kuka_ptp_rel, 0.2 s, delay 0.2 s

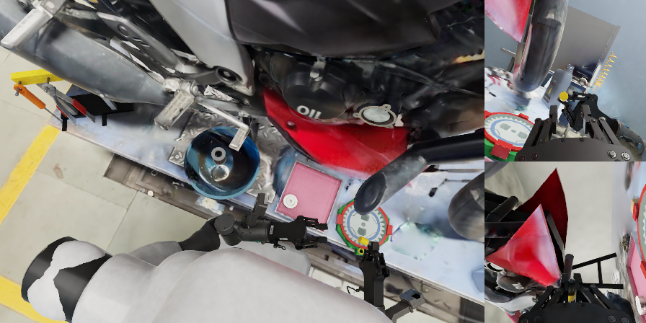R joints -47 12 10 -92 93 32 55, 255 -254 136, 93 32 18, 12 21 -97, 8. L joints 10 10 42 -71 -43 -30 -58, 233 -127 142, 29 -88 38, -89 -12 43, 30. Camera 106 39 904, 28 12 -95, 38 -92 0

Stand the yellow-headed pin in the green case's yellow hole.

R: PTP_REL {A1 -0.26, A2 -1.51, A3 -1.89, A4 -0.12, A5 1.77, A6 1.71, A7 -0.06}
R: GRIP(0.0)
L: PTP_REL {A1 -1.36, A2 -1.58, A3 0.01, A4 2.89, A5 0.38, A6 -3.31, A7 -1.70}
L: GRIP(31.1)
